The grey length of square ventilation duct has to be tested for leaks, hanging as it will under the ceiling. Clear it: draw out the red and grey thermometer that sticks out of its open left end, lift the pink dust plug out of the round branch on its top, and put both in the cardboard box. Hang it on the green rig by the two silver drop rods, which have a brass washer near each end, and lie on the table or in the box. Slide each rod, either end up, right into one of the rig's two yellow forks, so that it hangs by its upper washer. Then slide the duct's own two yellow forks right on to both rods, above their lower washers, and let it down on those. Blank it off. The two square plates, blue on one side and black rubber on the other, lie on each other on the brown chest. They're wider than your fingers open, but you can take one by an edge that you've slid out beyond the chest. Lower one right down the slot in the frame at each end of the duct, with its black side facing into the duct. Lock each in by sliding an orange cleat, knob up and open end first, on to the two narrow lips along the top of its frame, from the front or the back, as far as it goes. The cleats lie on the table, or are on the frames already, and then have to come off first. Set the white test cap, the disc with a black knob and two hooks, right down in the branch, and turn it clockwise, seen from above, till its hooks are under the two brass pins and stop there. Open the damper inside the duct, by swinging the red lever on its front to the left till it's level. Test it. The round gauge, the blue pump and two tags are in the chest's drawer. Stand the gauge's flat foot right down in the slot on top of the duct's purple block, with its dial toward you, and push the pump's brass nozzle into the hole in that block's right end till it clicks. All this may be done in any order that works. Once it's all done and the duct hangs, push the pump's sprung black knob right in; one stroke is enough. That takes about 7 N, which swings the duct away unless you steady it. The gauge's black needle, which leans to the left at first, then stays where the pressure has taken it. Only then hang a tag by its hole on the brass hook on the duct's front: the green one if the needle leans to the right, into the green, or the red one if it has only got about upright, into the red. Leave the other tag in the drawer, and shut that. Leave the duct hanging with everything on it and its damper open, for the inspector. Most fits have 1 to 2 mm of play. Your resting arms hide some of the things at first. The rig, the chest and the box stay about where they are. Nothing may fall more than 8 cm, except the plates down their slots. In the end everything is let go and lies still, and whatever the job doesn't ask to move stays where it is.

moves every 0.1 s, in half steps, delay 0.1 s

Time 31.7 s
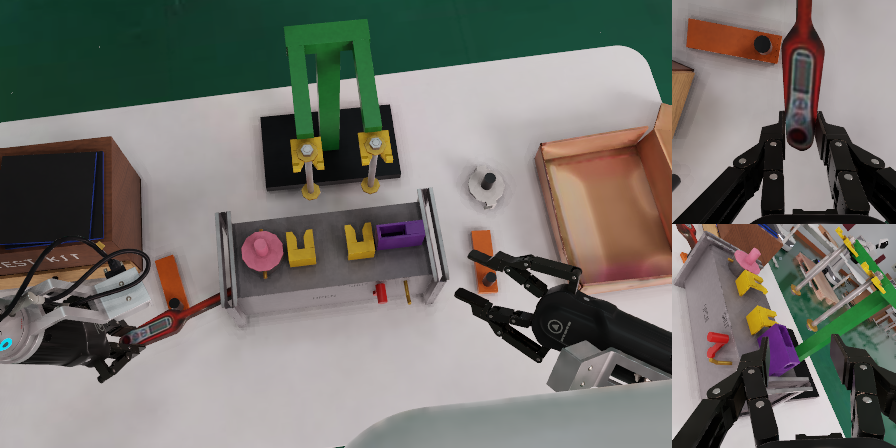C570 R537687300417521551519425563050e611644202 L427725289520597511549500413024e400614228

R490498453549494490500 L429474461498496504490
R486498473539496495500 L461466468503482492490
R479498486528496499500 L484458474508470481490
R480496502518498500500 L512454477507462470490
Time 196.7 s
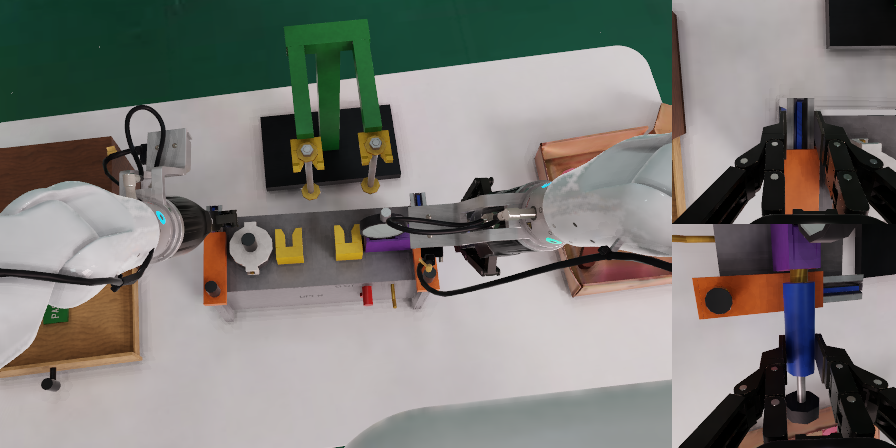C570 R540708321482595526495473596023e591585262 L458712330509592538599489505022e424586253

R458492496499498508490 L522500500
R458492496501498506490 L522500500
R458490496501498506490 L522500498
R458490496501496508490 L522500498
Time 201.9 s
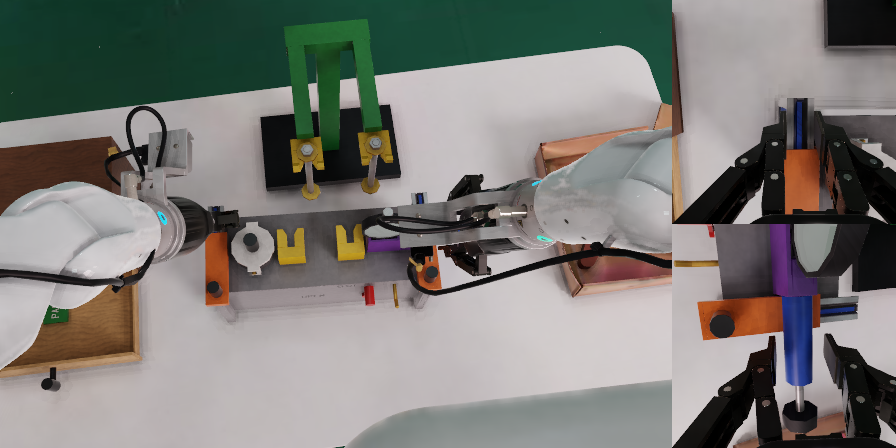C570 R536707321480595526494473596039e590584262 L458712330509592538599488505022e424586253

R511478493 L508500501500500498490
R511456489 L506500501
R511444485498502502500 L504500500
R491452469487506511460
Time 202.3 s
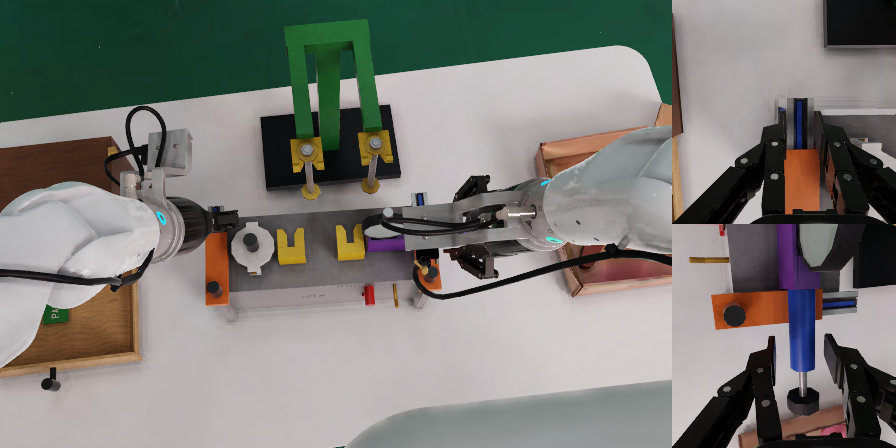C570 R537702319480595525494474596040e592581261 L458713330509592538599488505022e423586253

R474466455478512520460 L504500500
R449488439473520528473
R432506428471524532492
R425536439475524530500 Le496514498
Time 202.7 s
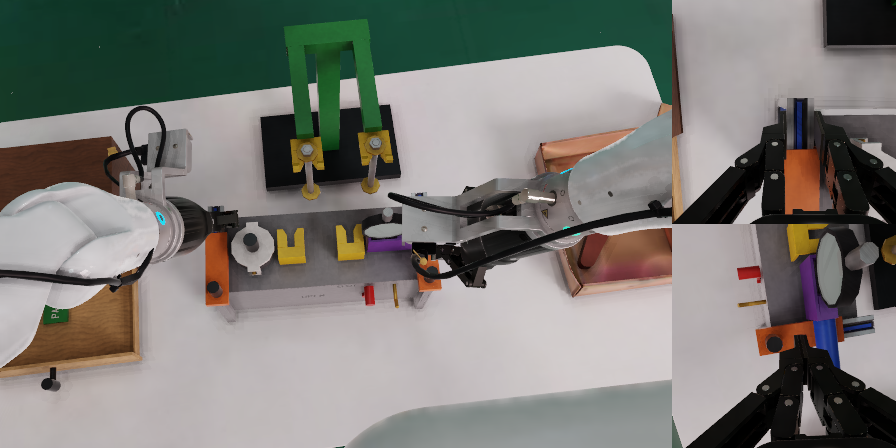C570 R527695309466593513506488599000e595581260 L458713330510592538599488505022e423587253

R427556461482524526500e510574495 Le496514498
R454568474490522519500
R482576478499520514500
R497560486501512506500
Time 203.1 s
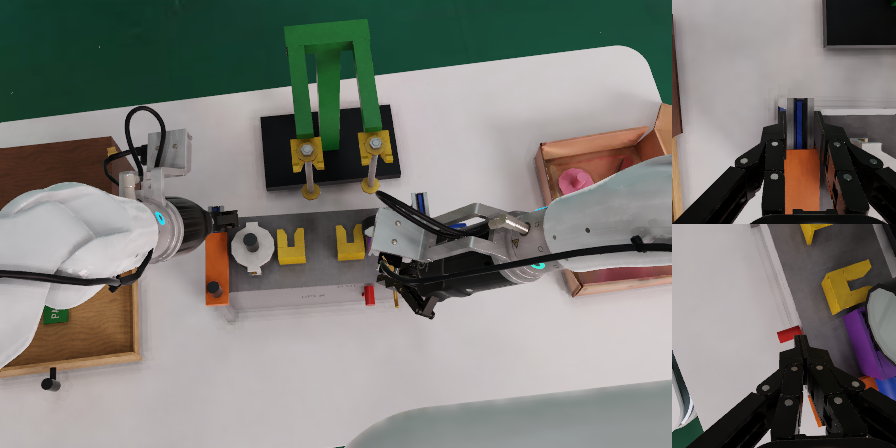C570 R514704303452587512524500597000e598592258 L459713330510592538599487505022e422588252

R499540488500506502500
R498518498
R500508496
R502504498
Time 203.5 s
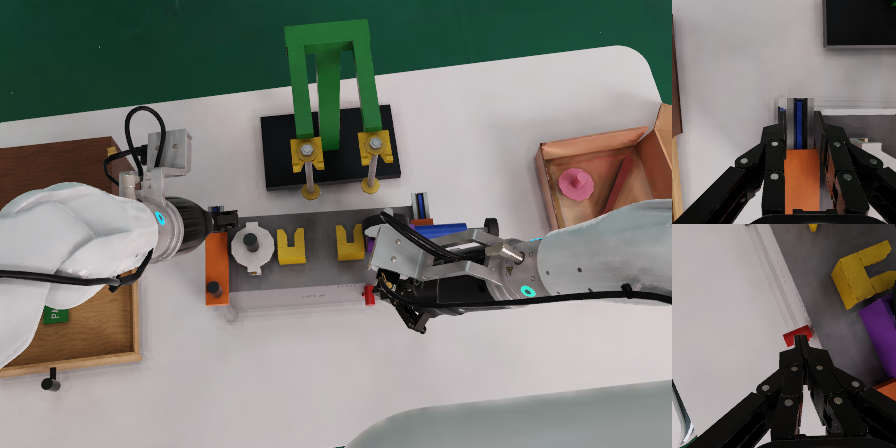C570 R513710301450586514528500596000e601597257 L459713330510592538599487505022e422588252

R502504498
R504504498
R504504498
R502502498
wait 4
R496512500
R492524499
R478530496
R468530493
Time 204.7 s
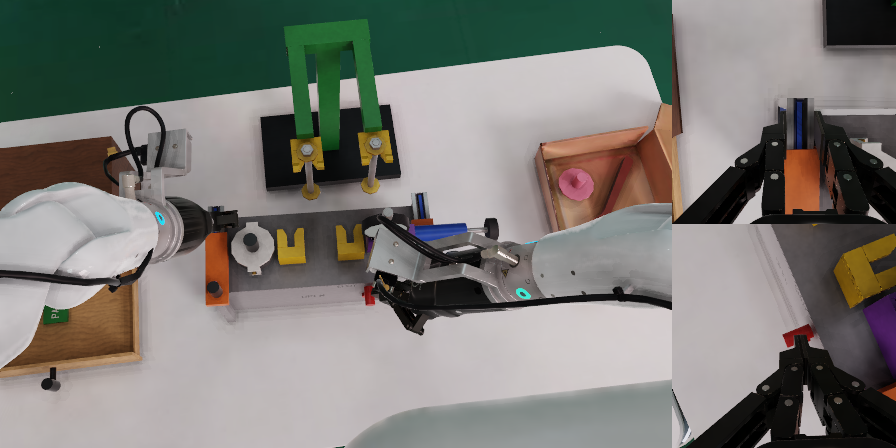C570 R512714301451586514528500596000e598599257 L459713330510592538599487505022e422588252

R456528494
R452528494
R459536492
R465544493
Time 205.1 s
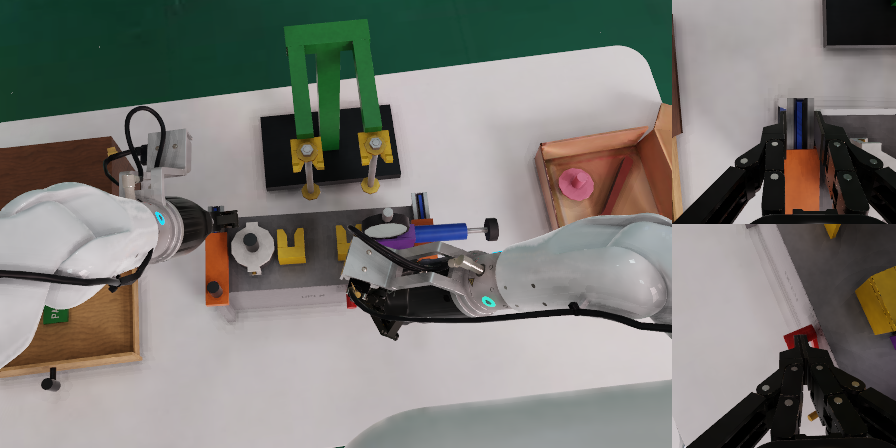C570 R505719301451586515528500596000e594602259 L459713330510592538599487505022e422588252

R478542494
R489534493
R494516495
R496504498
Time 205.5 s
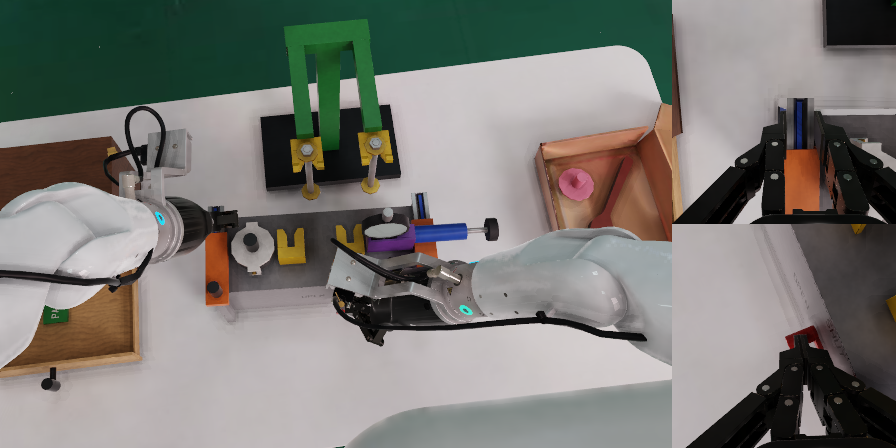C570 R502726301451586514528500596000e589607260 L458713330510592538599487505022e422588252

R496502498
R494502497
R494502497
R496502498
R496502498
R494502497
R499494494 L502500500
R503484490
R511462485
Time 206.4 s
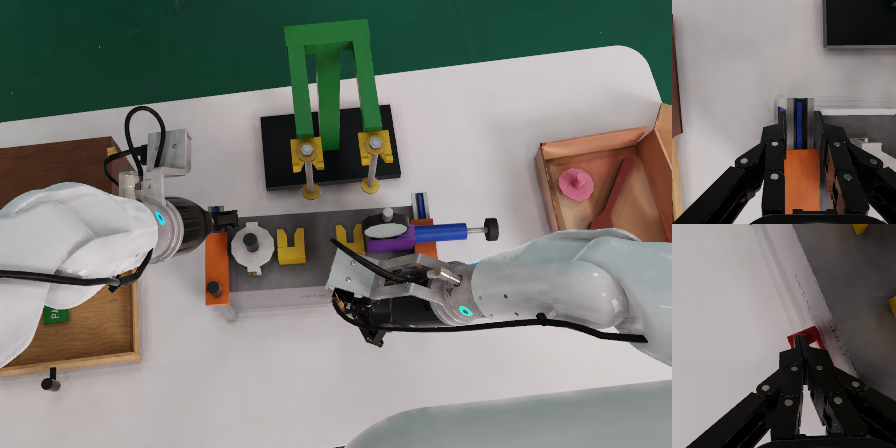C570 R501725298451586513528501596000e591605260 L458713330510592538599487505022e422588252

R523446490 L502498500
R530442501496496502500
R533448509492494503500
R541438518491502505536
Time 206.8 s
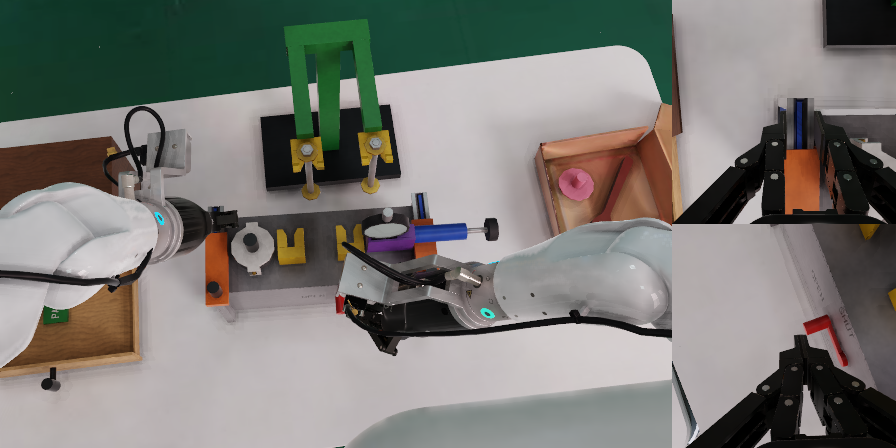C570 R506715297449586509524504597000e596599258 L458713330510592538599487505022e422588252

R551428517495502506536
R569418534501506506528
R582414544505510507510
R591444540507512507500
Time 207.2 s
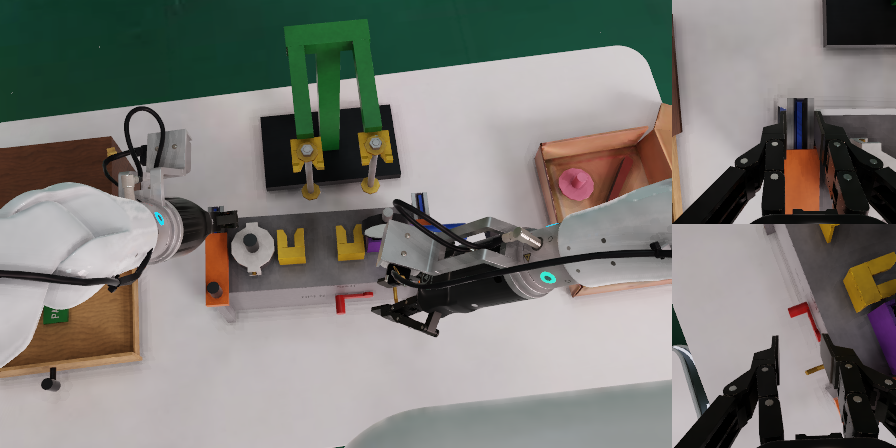C570 R517700300446584509525506597035e605595254 L458713330510592538599487505022e422588252

R591474534507514507500
R581508517506516503500
R568524508508516501500
R536526503506512501500
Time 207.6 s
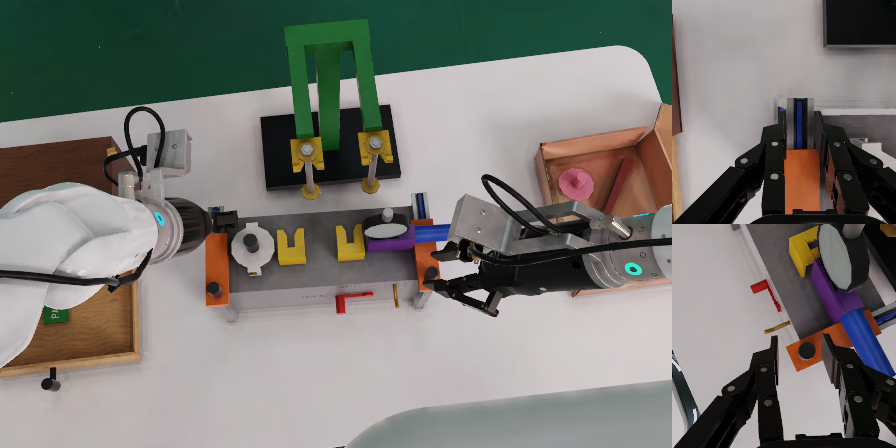C570 R530698305445581518532501595035e614594247 L459713330510592538599487505022e422588252

R520526502502508498500 Le498512500
R504512500 Le498512500
Re502512496
Re502510496
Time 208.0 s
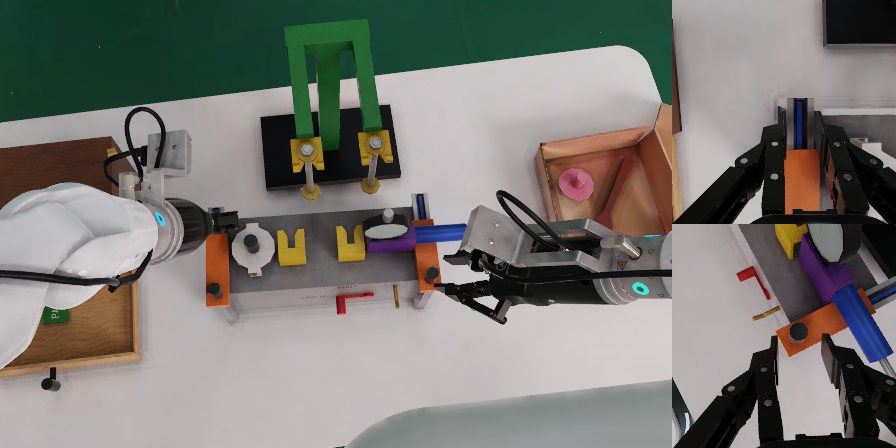C570 R533701305446581522536499593035e617595243 L459713330510592538599487505022e422589252

R502504498
R502502498
hold
hold
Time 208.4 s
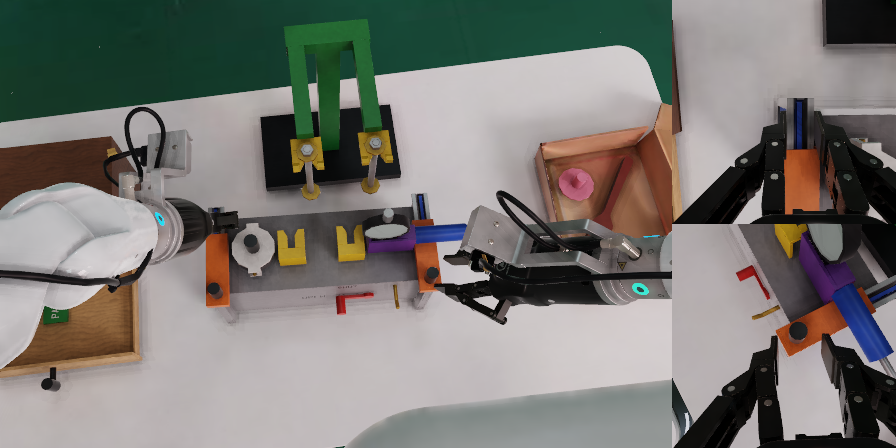C570 R533702305446581522536499593035e617597243 L459713330510592538599487505022e422589252

hold
R496506504
R490516505500500502500
R482526504
R478532504
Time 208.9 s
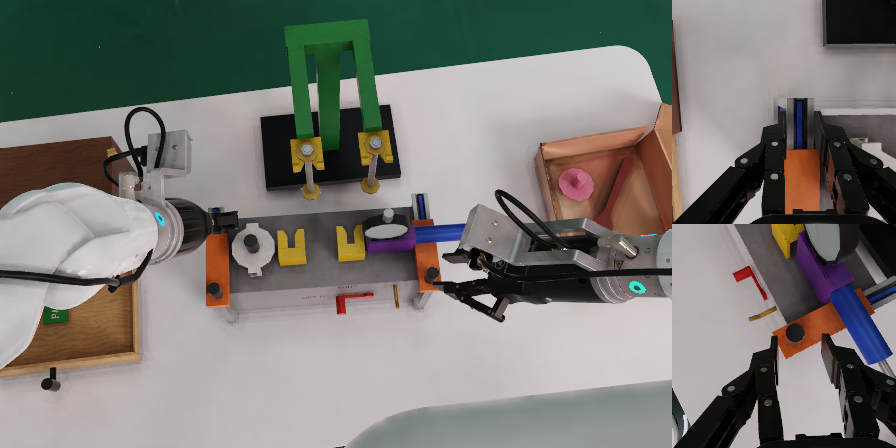C570 R532704306446581522537499593035e616598244 L459713330510592538599487505022e422589252

R478528502
R482522502
R490514501
R494506499
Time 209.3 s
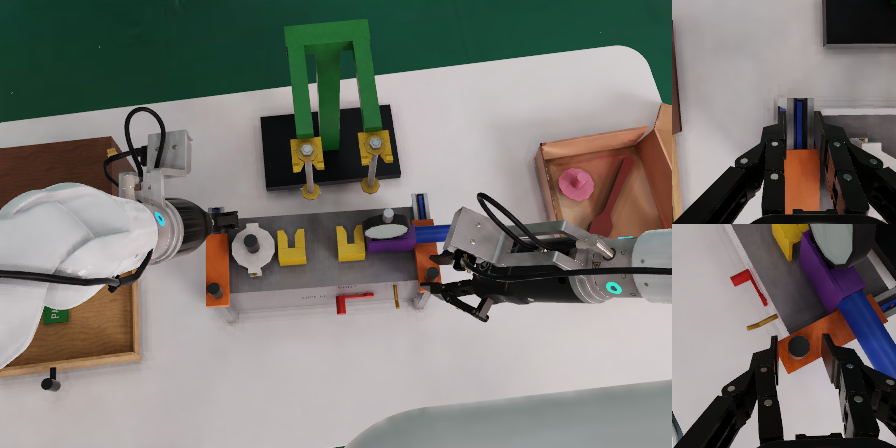C570 R530708307445581522536500593035e614601245 L459713330510592538599487505022e422589252

R496502500498500500465
R498500500500500500465
R498500500500500502476
R496500502500500502485
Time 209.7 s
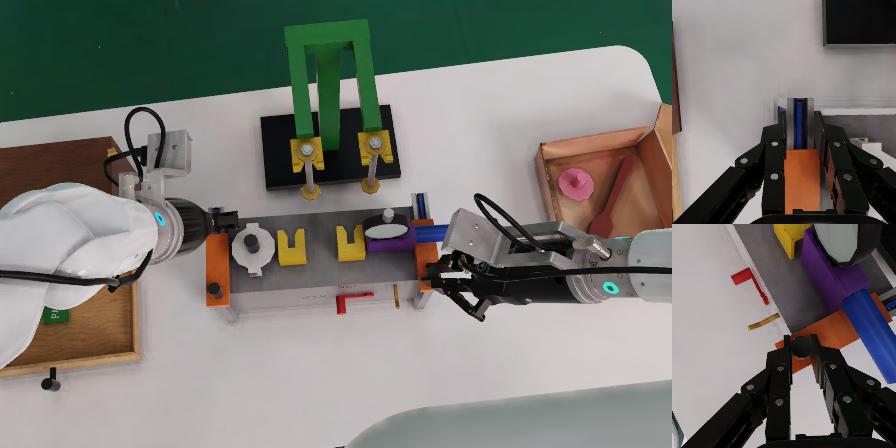C570 R530709307445581521536500593016e614601246 L459713330510592538599487505022e422589252

R496500502500500500485
R498500502500500500485
hold
hold
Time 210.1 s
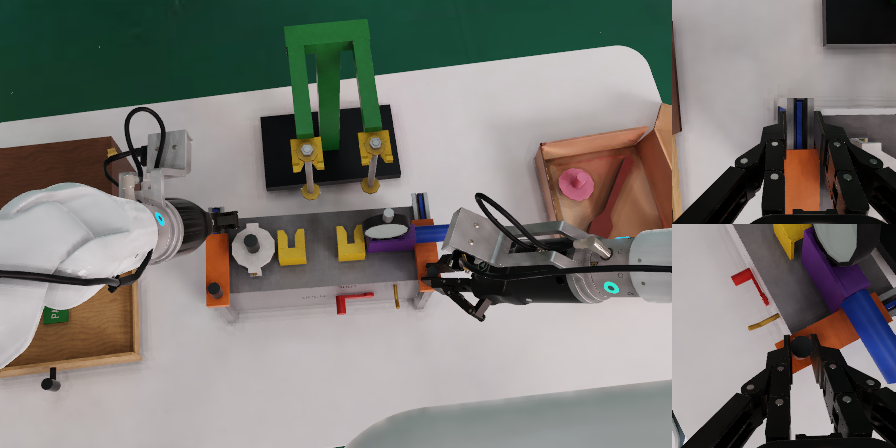C570 R529709307445581521536501593016e614601246 L459713330510592538599487505022e421589252

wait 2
R498488502 L498490502
R498476502 L498480502
R498458504 L500462502
R499440512 L501444510
R510442525504498500490 L506444519502498502490
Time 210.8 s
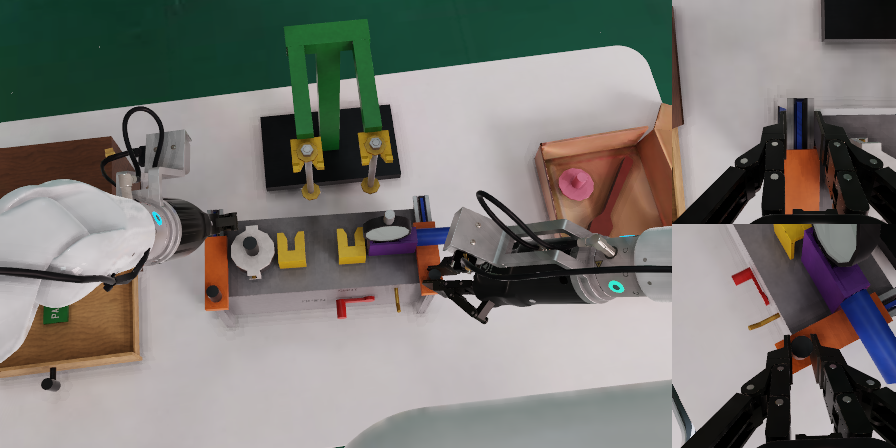C570 R530705305446582519536502593016e614599246 L459709328510593536599487505022e421587252

R517452534 L514450525
R526468543504498502490 L525464534504496500490
R530480547504496502490 L531476535504494500490
R523490536 L526486528
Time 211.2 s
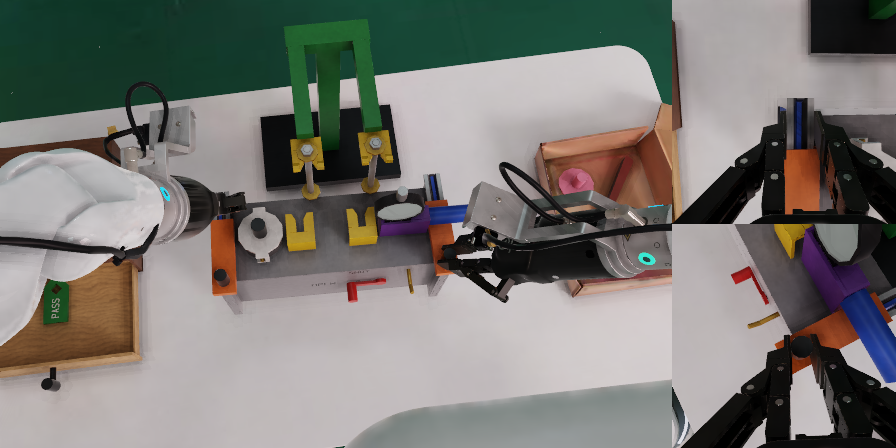C570 R535698311445581519533500594016e614596247 L463702332509592537599487508022e425583253

R512494523500498500490 L516490522e519512508
R503494514 L507494513e506512503
R497494510 L499496506
R493492507 L498496504
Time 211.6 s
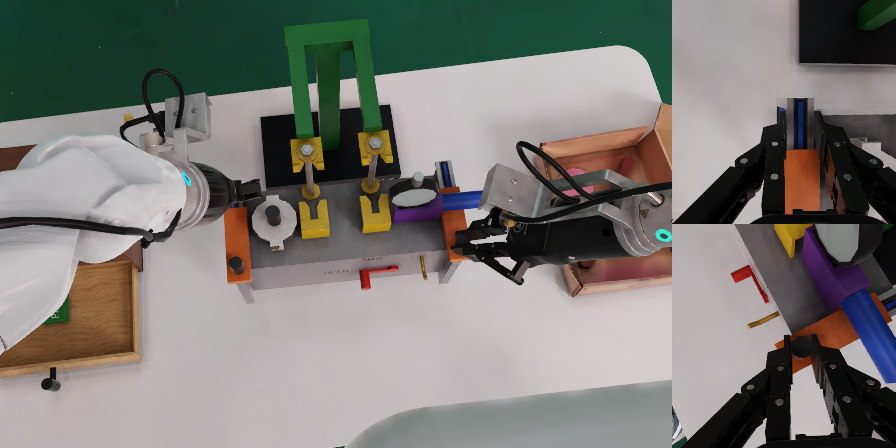C570 R538698314445582518532500595016e611597249 L466701334509592537599487509022e429584255

R493492507 L497494506
R493492507 L495494506
R493492507 L497494506
R495492508 L497494506
R495494506 L498496504
R498494504
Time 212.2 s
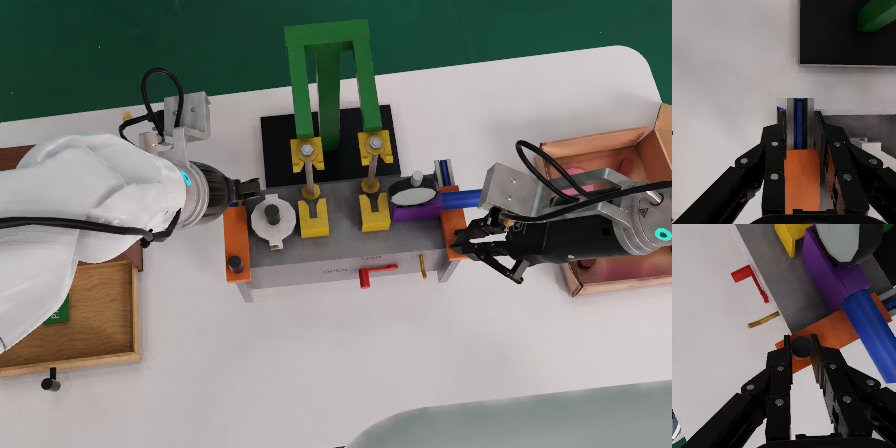C570 R538698315445582519532500595016e611597249 L466701335508592538599488509022e429584255

R498496502
R498496502
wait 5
R499502508 L501502508
R500502518502502500490 L502504518
R500504524 L502504524
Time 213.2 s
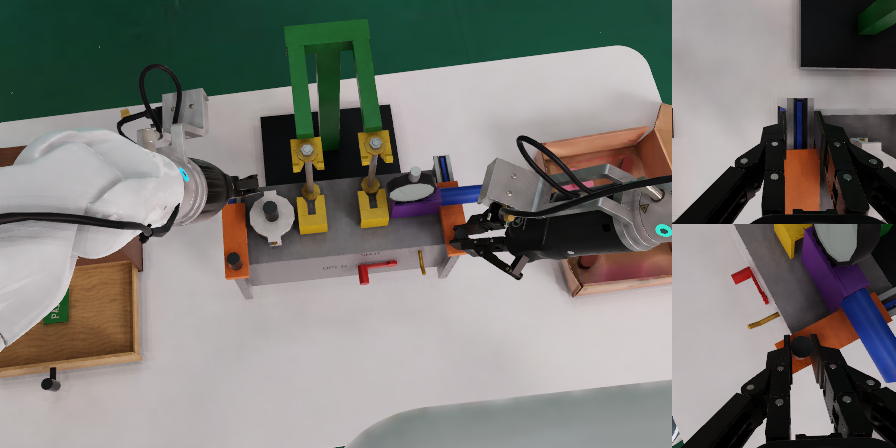C570 R537697316445581520533499594016e610597250 L466700337508592538599488509022e429585256

R498504526 L500506524
R496506526 L498504526
R496506526 L498504524
R496510520 L500510518e516522505
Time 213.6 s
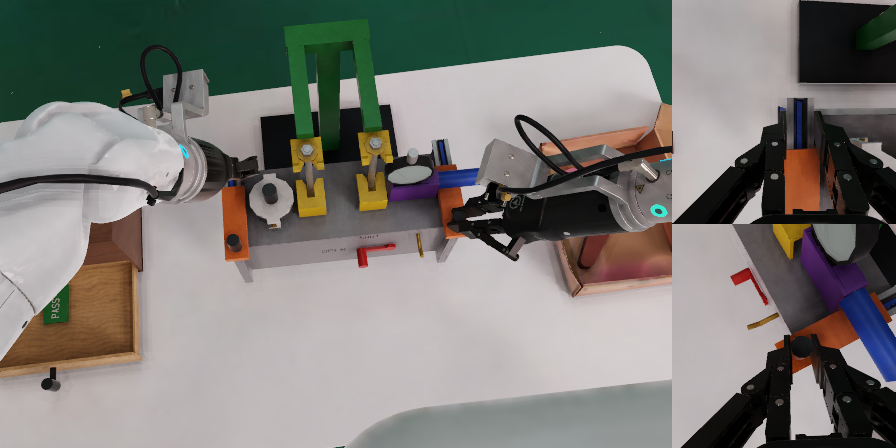C570 R537696323445581521533499594016e605598253 L465700343508592539599488508022e434588257

R497516516 L501516512e512524503
R498520504 L502522502
R498524496 L501524494
R501518494 L503516494e492508497
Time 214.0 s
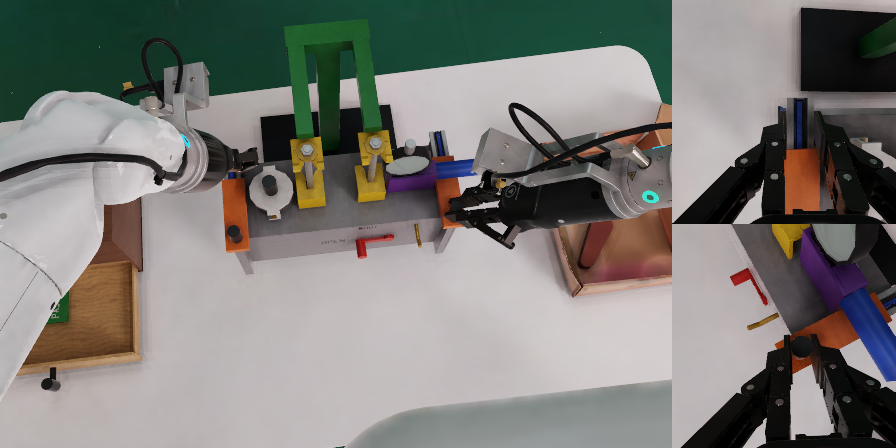C570 R537699325445581520533499594016e601599256 L465703345508592538599487509022e437591258

R498508498 L502506496
R500506498 L500504496e490500497
R500506496 L500504496
R500506496 L502504496
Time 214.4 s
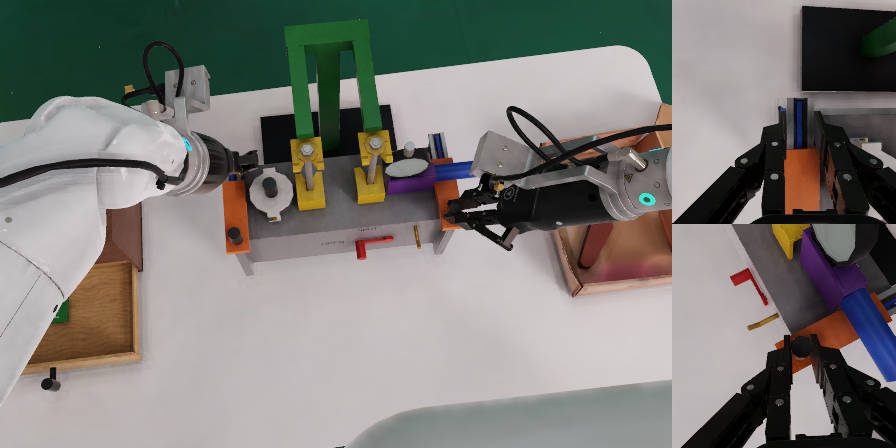C570 R537699325445581521533499594016e601600256 L465703345508592539599488509022e437592258

R500506496 L502504496
R500504496 L502504496e492498497
R502504496 L503504494e492498497
R502504496 L502504496e492498497
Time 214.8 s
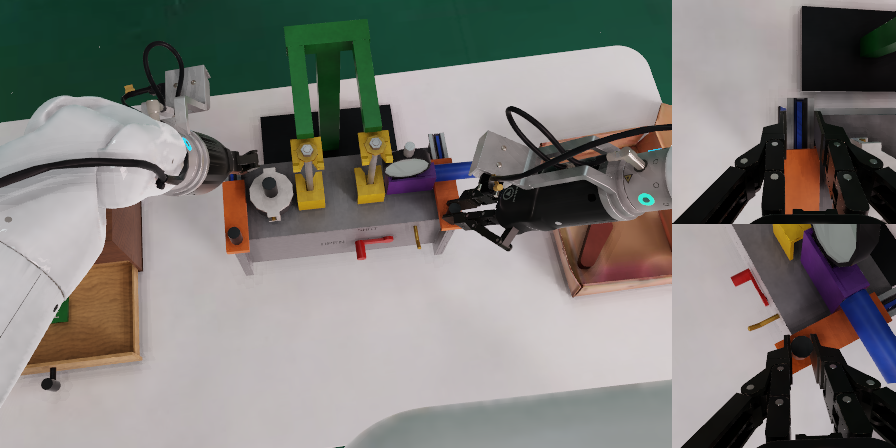C570 R536700325445581520533499594016e601600256 L465703345508592539599488509022e437592258

R502504498 L502502496
R502504498 L502502498e492500497
R502504498 L502502498
L500504498e492498497
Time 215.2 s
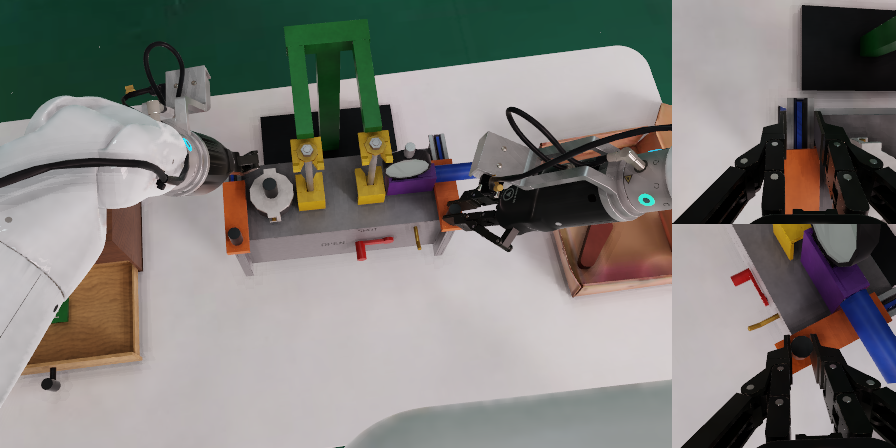C570 R536700325445581520533499594016e601600256 L465703345508592538599488509022e437592258

Le492498497
hold
hold
R500502498500500500521 L500502498
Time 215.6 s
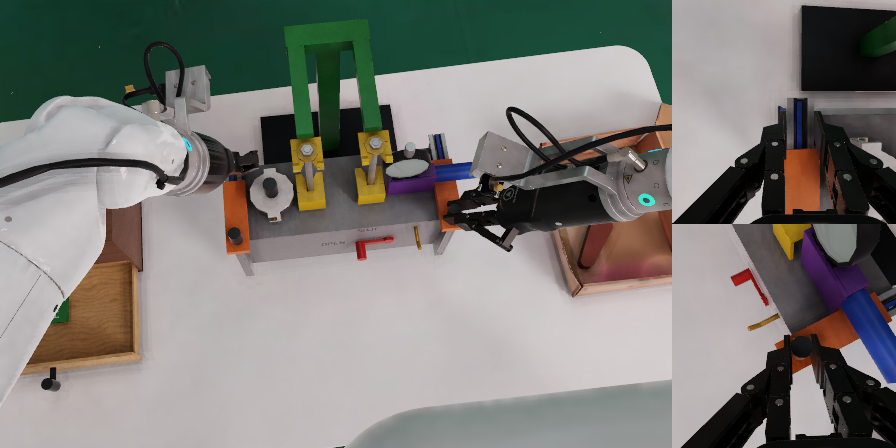C570 R537700325445581520533499594016e600600256 L465703345508592538599488509022e437592258

R500500498500500500521
R502500498498500500517 Le490502497
R504502496498500498505 Le490502497
R502488496
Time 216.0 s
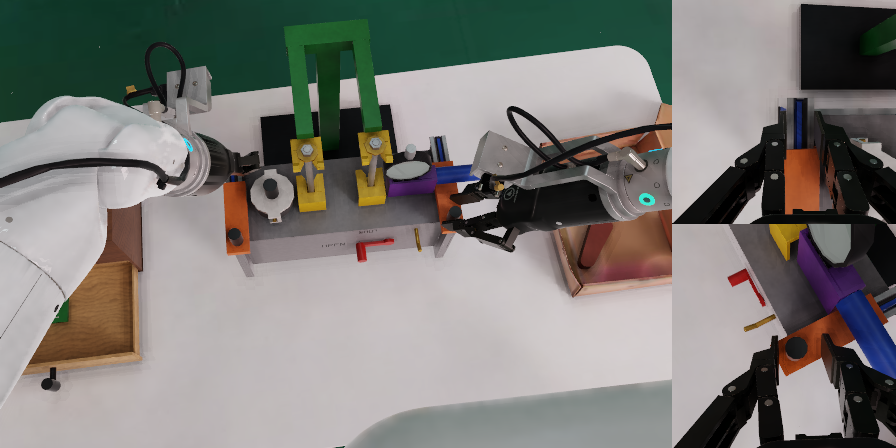C570 R537700325445581520534499594035e600600256 L465704345508592538599488508022e437592258

R508474497
R526454498 Le490502497
R533440495500502500500 Le490502497
R557446511506514503465 Le490500497
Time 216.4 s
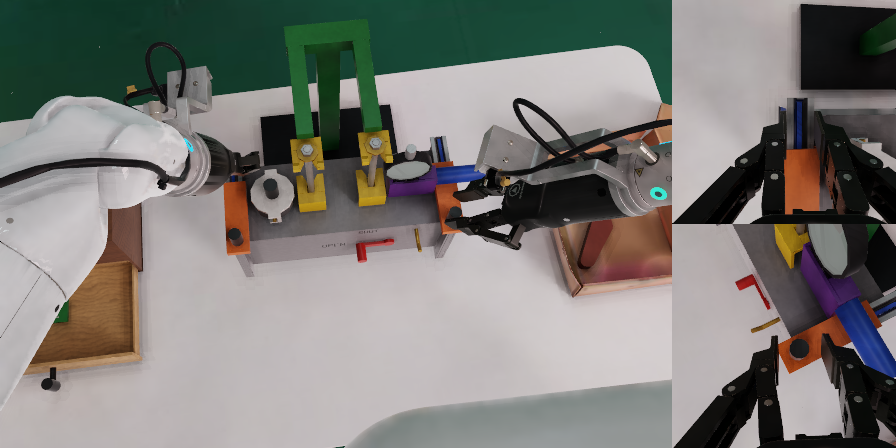C570 R537693324445581520533499594035e603596255 L465704345508592538599488508022e437592258

R580460525508526503465 Le490500497
R613482540507536507476 Le490500497
R628494550509540511500 Le490500497
R614530546505540512500 Le490502497
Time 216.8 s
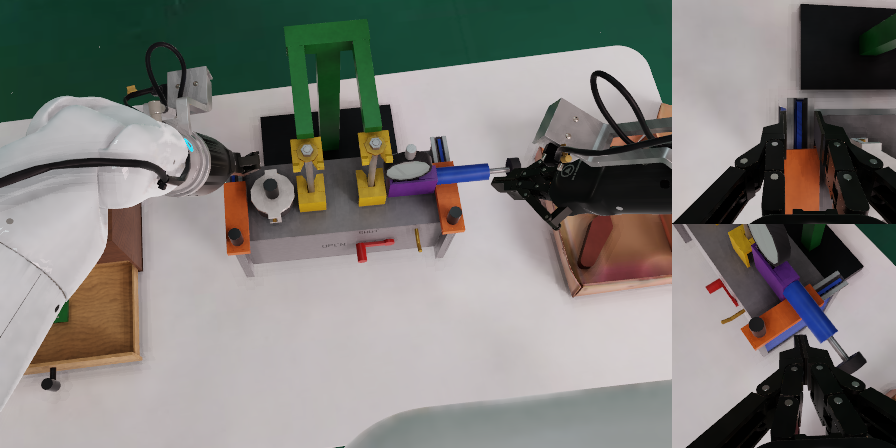C570 R552685331445576534549496587000e614594246 L465704345508592538599488508022e437592258

R593558542503538512500 Le490502497
R548576528499528510500 Le490500497
R514582517497520508500 Le490500497
R493564509497512506500 Le490500497
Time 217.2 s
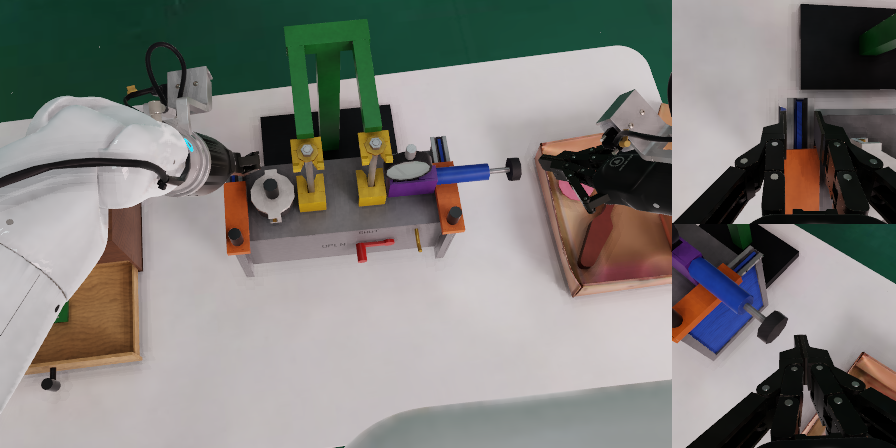C570 R566694341449570550568498573000e619602240 L465704345508592538599488508022e437593258

R490544503497506506500 Le490500497
R496522500 Le490500497
R496512496 Le490500497
R496504496 Le490500497
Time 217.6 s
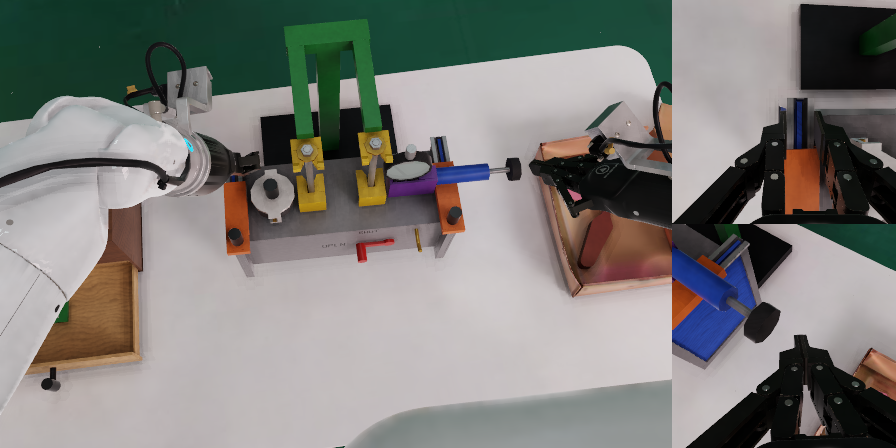C570 R565701342449569551572500570000e617607240 L465704345508592538599488508022e437593258

Le490500497
Le490500497
Le490500497
R491500493 L498500500502498498490e490502497
R485498491500502498500 Le490502497
R483500488
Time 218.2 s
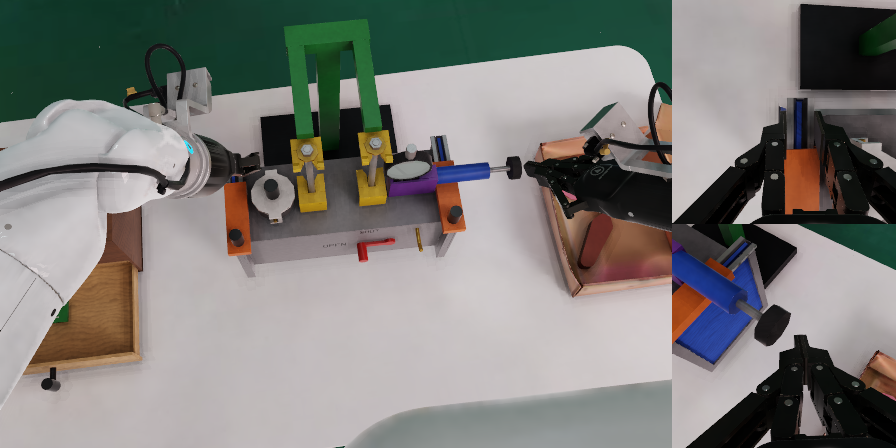C570 R563701341449569551572501570000e617607240 L465704345508592539599487509022e436593258

R485496491
R480494496
R470494495 L500498502
R460494494
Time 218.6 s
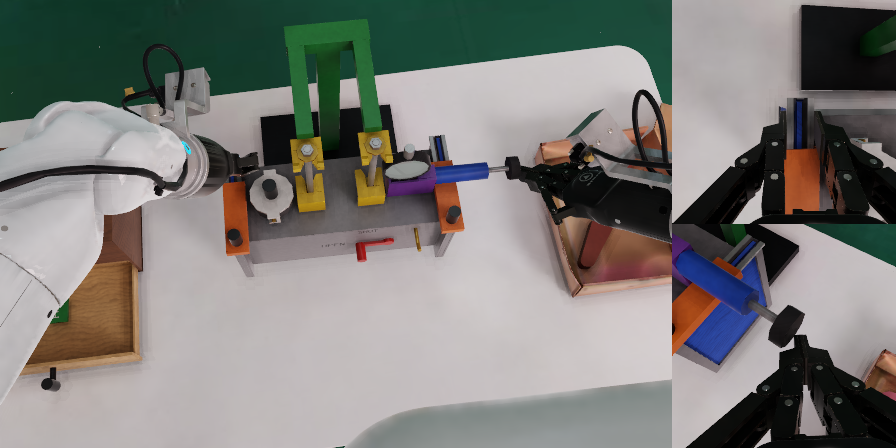C570 R561701340452570553573500568000e619605238 L465704345508592539599487509022e435593257

R453494492
R453494492 L504498500
R449494489 L504496502
R453494492 L506496503
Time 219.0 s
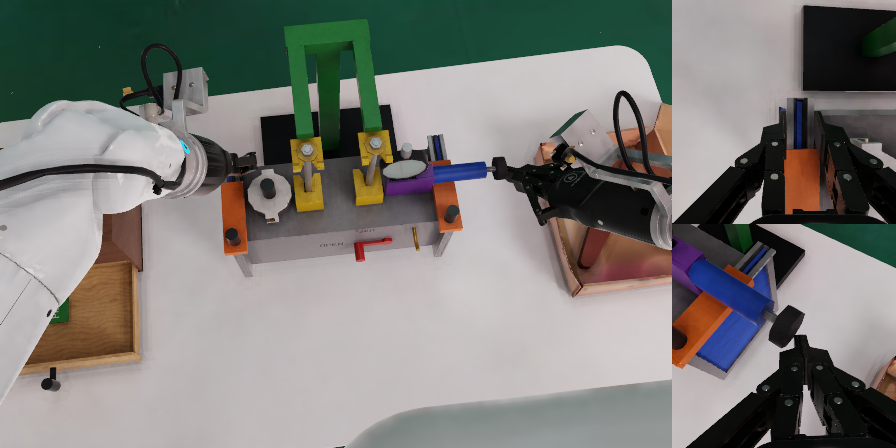C570 R556701340452570553574499568000e619604239 L464704345508592539599488509022e435593257

R457492492 L506496503
R466494493 L508496503
R472494494 L508496503
R475496492 L508496503
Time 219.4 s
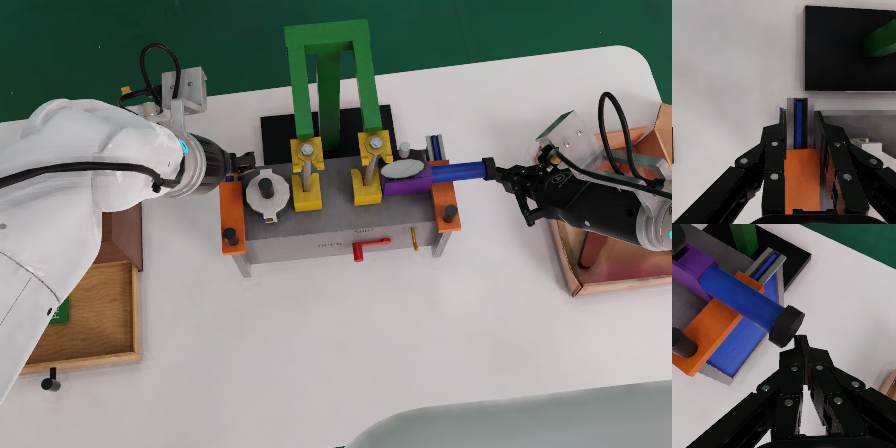C570 R553700340452570553573499568000e619603239 L464704345508592539599488509022e436593258

R475496492 L510496503
R475496492 L510496503
R475496492 L510496503
R475496492 L510496503
R475496492 L510496503
R485496493 L510498503
R492496495 L510498503
R508496497 L510498503
R524498500 L508496505
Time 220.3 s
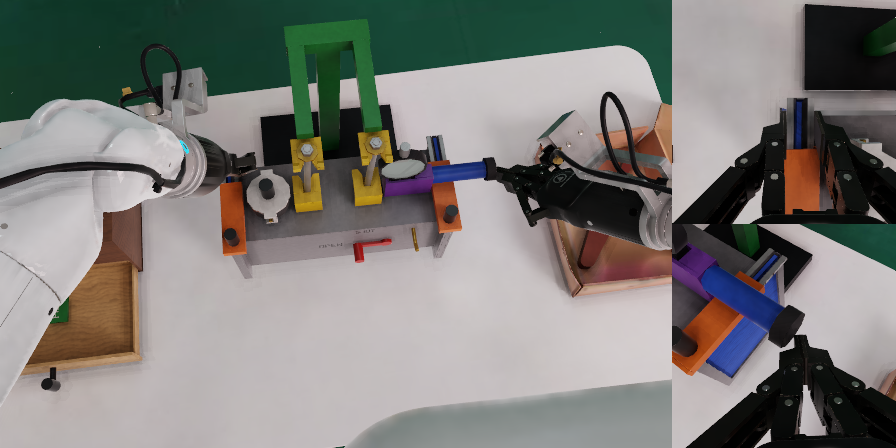C570 R553700340451570552572499569000e619603239 L464704345508592538599488509022e436593258

R536500503 L504496504
R544504502 L500498504
R534504501 L498498504
R522504500 L498500504
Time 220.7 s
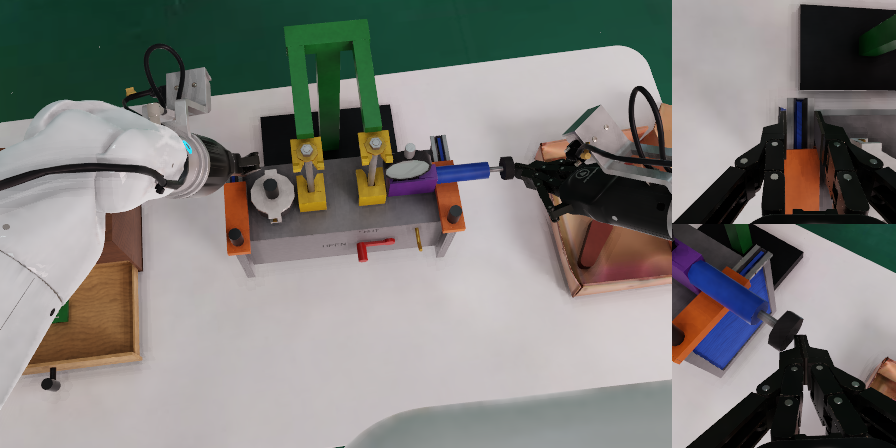C570 R560699341450569552572499569000e619605238 L465704345509592539599487509022e436593258

R508502499
hold
L498500500500498500514
L498500500500498500514
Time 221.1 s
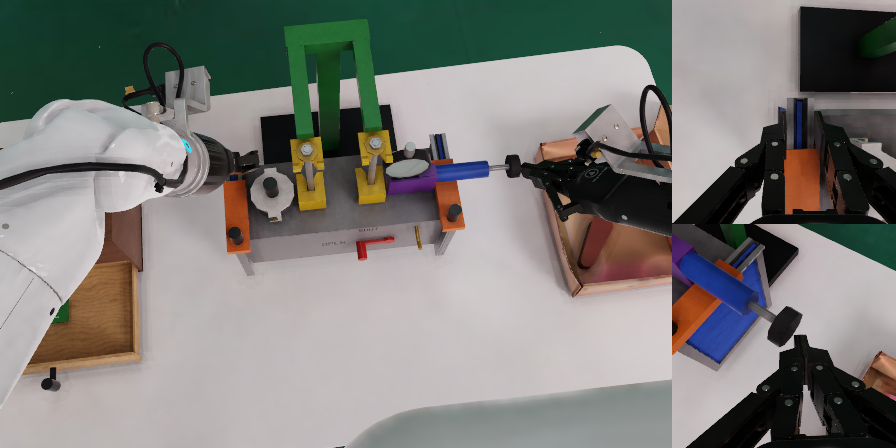C570 R562699341450570552572500569000e619605238 L465704345509592539599487509023e436593258

L498502500500500502512
L496502498
hold
hold
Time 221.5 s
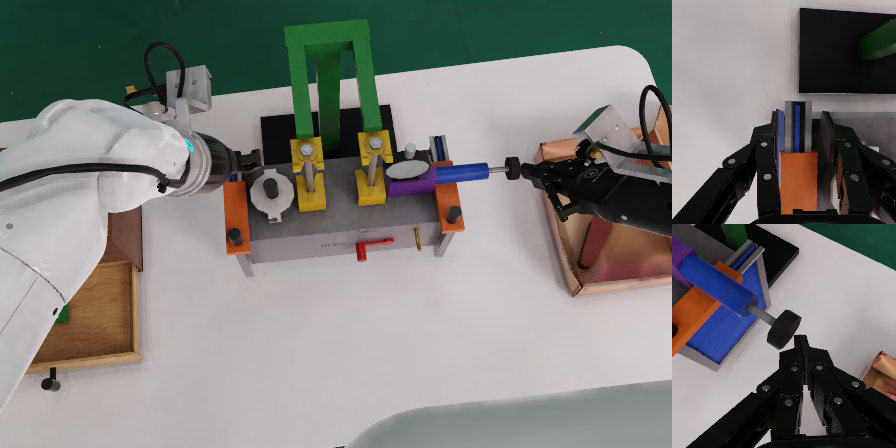C570 R562699341450570552572500569000e619605238 L466704346508592539599487509035e436593258

hold
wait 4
L500488498
L500476496
L497450494
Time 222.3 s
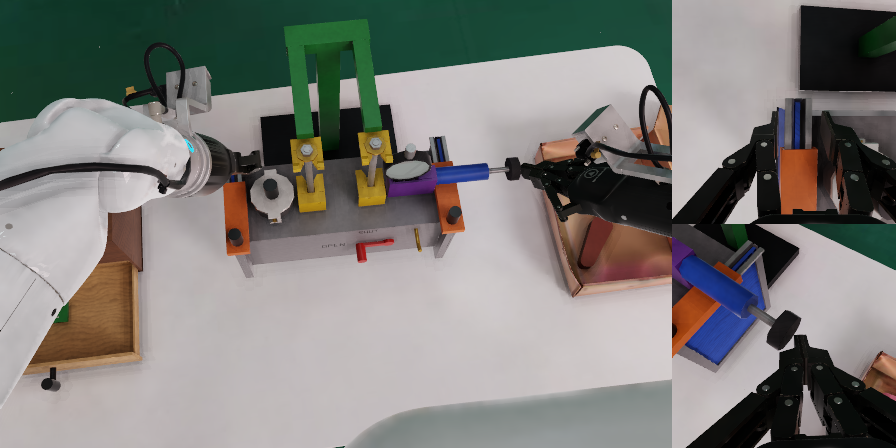C570 R562699341450570552572500569000e619605238 L466702345508592539599487510035e436592258

L493432487
L472440479500502500517
L455458470498502500517
L420488451496500502511
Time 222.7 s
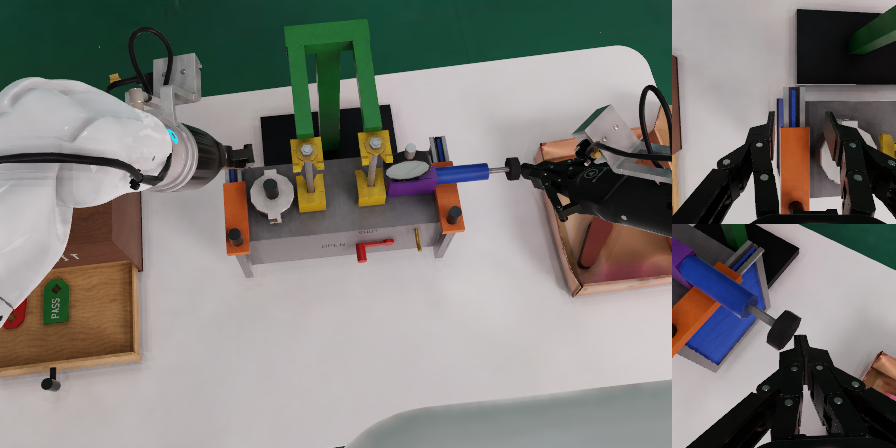C570 R562699341450570552572500569000e619605238 L462691340508592538599488508049e427585254

L401506437496500502500
L382524429494500501500
L376528429494500501500
L380536427494498501500
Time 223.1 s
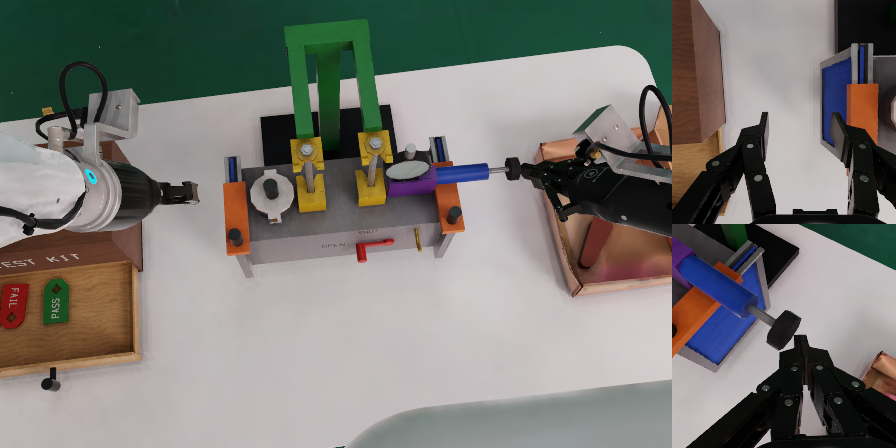C570 R562699341450570552572500569000e619605238 L442694326508594534599490506051e411585245

L382542427494498501500e426532433
L384550431496498502500e434538432
L382560429496498504500
L385568435
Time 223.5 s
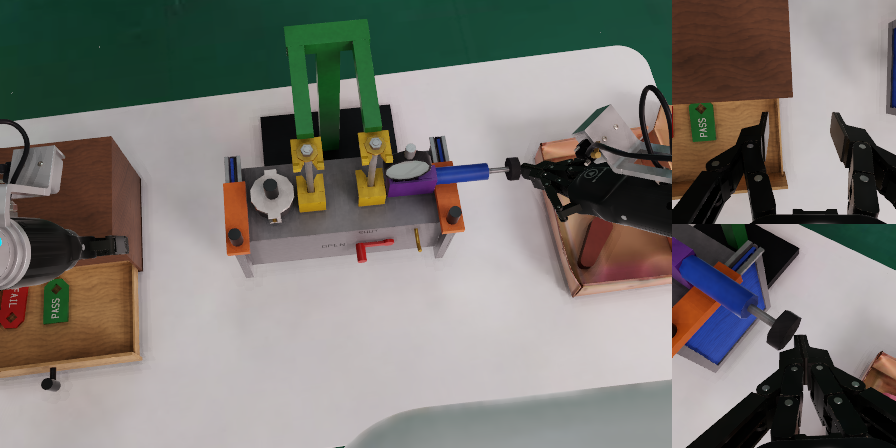C570 R562699341450570552572500569000e619605238 L420703313506595531600492504051e398590232

L389574444502496504500
L398576449507492507500
L412578450509492511500
L437570462509492509500
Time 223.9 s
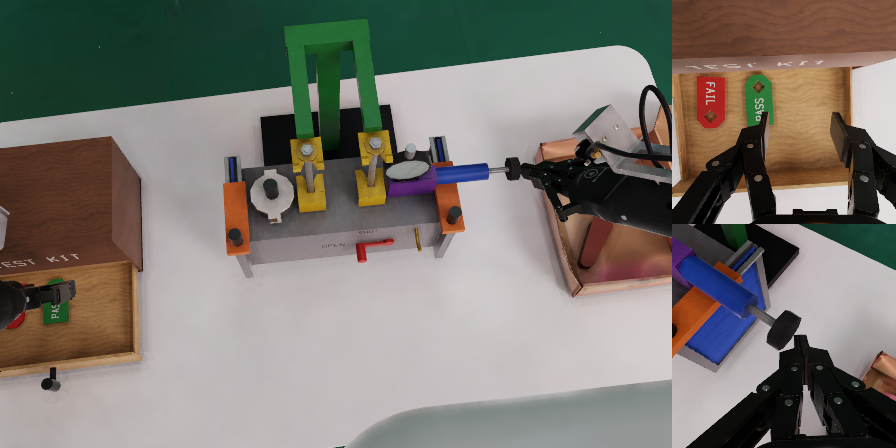C570 R562699341450570552572500569000e619605238 L400717304500593536600497508051e390596220

L458564474509494509500
L479546488506498505500
L495534493
L498514502
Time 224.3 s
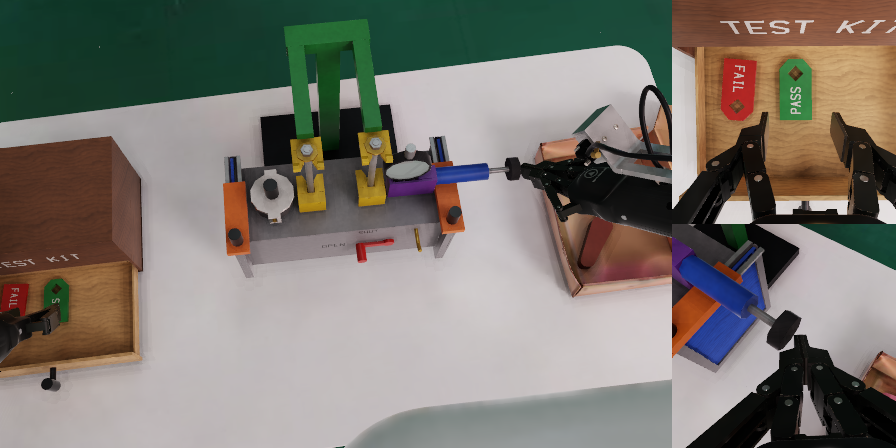C570 R562699341450570552572500569000e619605238 L394726301496592540600500510051e389600215

L504506500
hold
hold
hold
